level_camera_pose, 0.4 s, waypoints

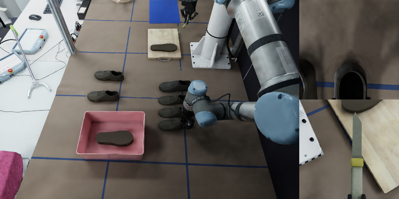R 276 931 1366, -13 97 -22, -87 0 50, 17. L 182 986 534, -7 100 0, 2 0 -100, 47. Camera 1031, 0 82 57, 100 1 0
R569733592487597478413500550017 L545746384493600500502500400047

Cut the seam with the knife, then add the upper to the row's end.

R569733592487597478413500550000 L545751384493600500501500400007
